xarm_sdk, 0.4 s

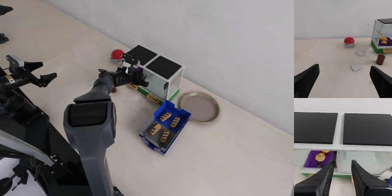R 454 -22 172, 86 4 -52, 5 -100 1, 33. L 178 316 198, 97 8 -25, 5 -99 -9, 100. Camera 44 -403 698, 48 40 -78, 65 -76 0
right.set_servo_cartesian([454.4, -21.9, 172.0, 179.4, -59.0, 3.2])
right.set_gripper_position(284)
left.set_servo_cartesian([177.9, 316.2, 197.7, -159.4, -74.6, -16.7])
left.set_gripper_position(850)

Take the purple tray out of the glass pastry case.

right.set_servo_cartesian([433.4, 1.8, 149.3, 180.0, -59.0, 1.6])
right.set_gripper_position(278)
